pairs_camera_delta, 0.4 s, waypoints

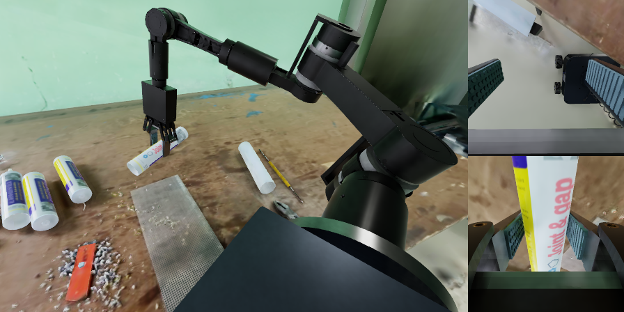R -239 -23 657, -18 82 54, 84 42 -35, 44. L -517 357 15, 1 79 61, 62 -48 62, 84. Base. Head -52 35. Camera 435, 0 -81 -59

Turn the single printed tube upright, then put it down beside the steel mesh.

R: position x=+18 y=-35 z=-31 rotation rx=+21.9 ry=-0.8 rz=-10.2 grip=-44 | L: position x=+0 y=+0 z=+0 rotation rx=+0.0 ry=+0.0 rz=+0.0 | base forward=+0 left=+0 turn_left=+0.0 | head pan=+0.1 tilt=+0.0
